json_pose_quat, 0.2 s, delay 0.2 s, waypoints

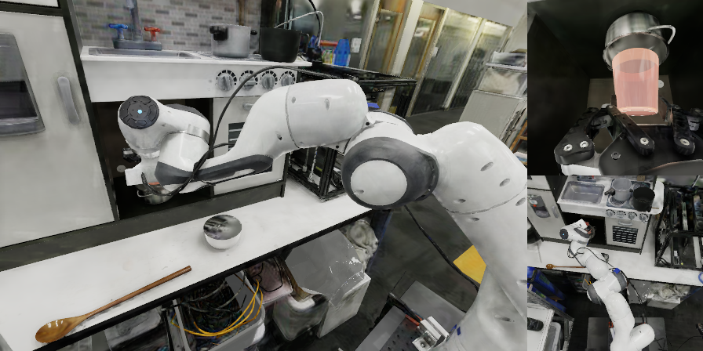R 841 330 225, 73 -23 -64, 30 95 -1, 61. Camera 91 537 585, 66 -58 -48, -63 -77 8
{"arm": {"position": [0.841, 0.330, 0.225], "rotation": [0.416, 0.136, 0.897, -0.068], "gripper": 0.061}}

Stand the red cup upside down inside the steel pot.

{"arm": {"position": [0.860, 0.328, 0.187], "rotation": [0.416, 0.135, 0.897, -0.062], "gripper": 0.021}}
